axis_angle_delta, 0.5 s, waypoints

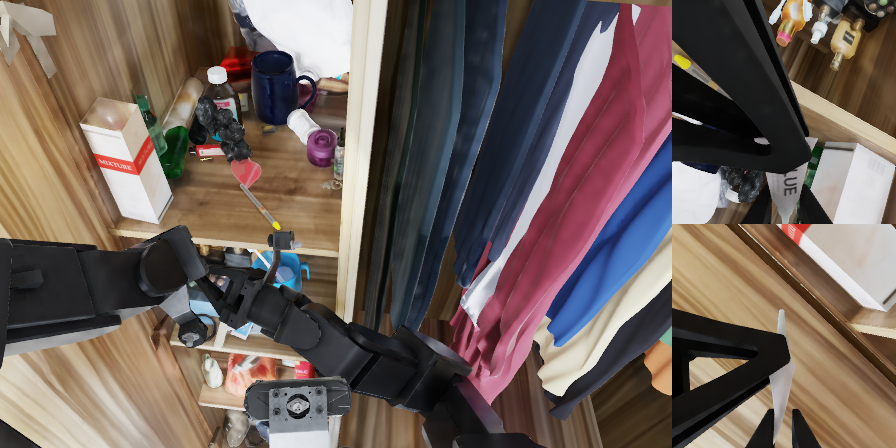R 323 136 442, 46 88 14, 64 -22 -74, 8. L 346 156 469, 79 -12 -60, -16 91 -39, 14. Camera -70 -10 983, 66 -6 -75, -6 -100 3

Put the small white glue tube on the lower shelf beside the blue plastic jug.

right position: 0.0 0.3 0.1; rotation: -0.04 -0.92 0.40 0.4; gripper: 0.0
left position: 0.0 0.0 -0.1; rotation: -0.89 -0.04 0.45 0.4; gripper: 3.0
